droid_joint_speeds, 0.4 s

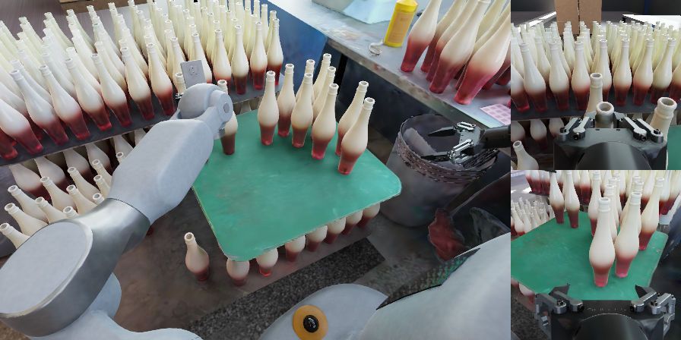R joints -144 49 112 123 58 -30 -47, 304 -444 207, 75 32 -58, 39 -92 0, 102. L joints -23 -65 56 -78 -104 22 -43, 788 -3 263, 87 -23 -44, -25 -97 0, 28. Camera 107 237 705, 56 -38 -74, -56 -83 0

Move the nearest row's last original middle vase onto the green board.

[0.00, 0.00, 0.00, 0.00, 0.00, 0.00, 0.00, 0.00, 0.00, 0.00, 0.00, 0.00, 0.00, -0.01, 0.00, 0.41]
